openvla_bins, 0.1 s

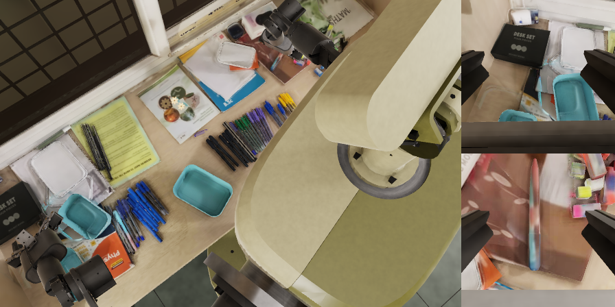R 180 -362 1397, 20 -9 98, 87 48 -14, 78. L -513 196 1023, -57 -21 79, 62 -74 25, 78. Base. Camera 1287, 0 -30 -95

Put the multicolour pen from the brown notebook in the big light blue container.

126 131 129 126 127 128 126 128 128 128 128 128 128 255 128 128 128
